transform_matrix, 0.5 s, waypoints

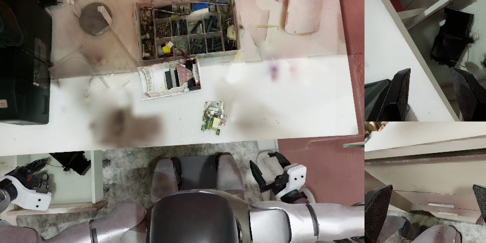R 109 -195 -12, 82 34 -46, 19 -92 -33, 81. L 122 401 46, 37 -16 -92, -77 50 -40, 40. Camera 151 -6 703, 11 5 -99, -6 -100 -5
right matrix: 0.535 0.193 0.823 0.109 -0.187 -0.922 0.338 -0.195 0.824 -0.335 -0.457 -0.012; gripper: 0.081
left matrix: -0.521 -0.770 0.368 0.122 -0.851 0.500 -0.157 0.401 -0.063 -0.395 -0.916 0.046; gripper: 0.040

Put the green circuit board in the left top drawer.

right matrix: 0.535 0.193 0.822 0.109 -0.185 -0.923 0.337 -0.195 0.824 -0.333 -0.458 -0.012; gripper: 0.082
left matrix: -0.721 -0.601 0.344 0.235 -0.690 0.580 -0.432 0.248 0.060 -0.549 -0.834 0.045
